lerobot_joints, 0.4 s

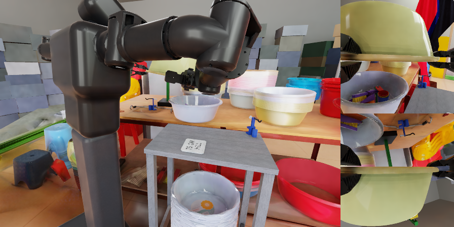R joints -82 -89 100 -132 8 -13 -13, 407 -115 293, 55 83 -2, 17 -9 98, 11. L joints -71 106 -78 -140 -3 -13 1, 391 169 321, 64 -75 -17, -17 9 -98, 11. Camera -275 -706 360, 68 68 -28, 71 -71 0
{"right_j1.pos": -82.5, "right_j2.pos": -89.0, "right_j3.pos": 99.8, "right_j4.pos": -132.1, "right_j5.pos": 7.8, "right_j6.pos": -13.0, "right_j7.pos": -12.5, "right_grip.pos": 12, "left_j1.pos": -71.3, "left_j2.pos": 105.7, "left_j3.pos": -77.9, "left_j4.pos": -140.3, "left_j5.pos": -3.4, "left_j6.pos": -13.2, "left_j7.pos": 1.1, "left_grip.pos": 12}

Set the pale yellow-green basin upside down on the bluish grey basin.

{"right_j1.pos": -82.1, "right_j2.pos": -87.3, "right_j3.pos": 100.3, "right_j4.pos": -129.5, "right_j5.pos": 9.7, "right_j6.pos": -12.6, "right_j7.pos": -13.9, "right_grip.pos": 0, "left_j1.pos": -69.9, "left_j2.pos": 101.1, "left_j3.pos": -79.6, "left_j4.pos": -136.4, "left_j5.pos": -6.6, "left_j6.pos": -13.4, "left_j7.pos": 4.2, "left_grip.pos": 0}
